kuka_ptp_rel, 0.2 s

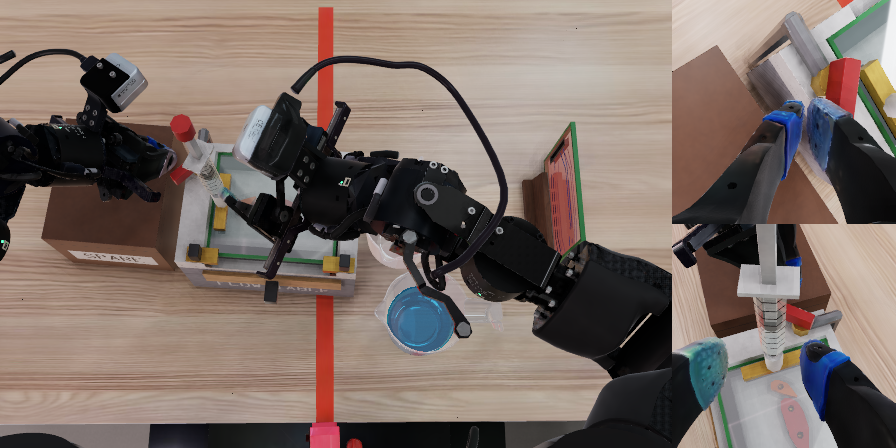R joints 40 31 -63 104 48 6 -37, 294 77 238, 34 78 -52, 92 -40 0, 35. L joints -35 -45 39 69 -71 -33 54, 348 162 147, 28 -59 -76, -62 -71 32, 4. Camera 44 -13 896, 29 0 -96, -1 -100 0

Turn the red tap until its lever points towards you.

R: GRIP(36.3)
L: PTP_REL {A1 1.41, A2 -0.83, A3 -0.29, A4 1.66, A5 0.03, A6 0.62, A7 -0.52}
L: GRIP(3.6)
